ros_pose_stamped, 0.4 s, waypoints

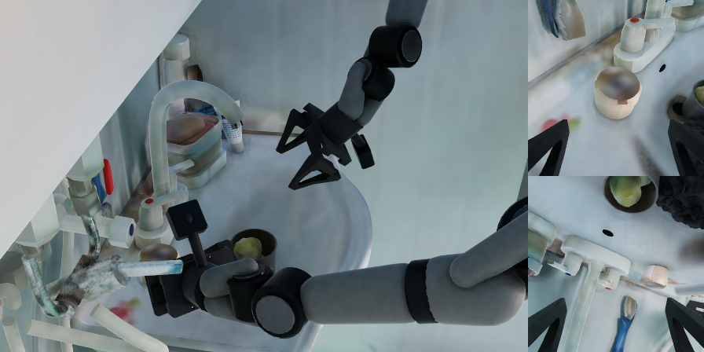R 416 12 257, 69 8 -72, -38 89 -26, 79. L 548 224 202, 58 -71 -41, -77 -63 0, 80. Camera 312 909 830, 14 -82 -55, -99 -16 0
right_pose: {position: {x: 0.4165, y: 0.0124, z: 0.2571}, orientation: {x: -0.232, y: 0.899, z: -0.052, w: 0.368}}
right_gripper: {position: 0.0789}
left_pose: {position: {x: 0.5479, y: 0.2239, z: 0.2022}, orientation: {x: 0.760, y: -0.359, z: 0.489, w: 0.233}}
left_gripper: {position: 0.0803}

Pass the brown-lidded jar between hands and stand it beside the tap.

right_pose: {position: {x: 0.4170, y: 0.0124, z: 0.2572}, orientation: {x: -0.235, y: 0.899, z: -0.051, w: 0.366}}
right_gripper: {position: 0.0804}
left_pose: {position: {x: 0.5439, y: 0.2262, z: 0.2090}, orientation: {x: 0.760, y: -0.357, z: 0.490, w: 0.234}}
left_gripper: {position: 0.0818}
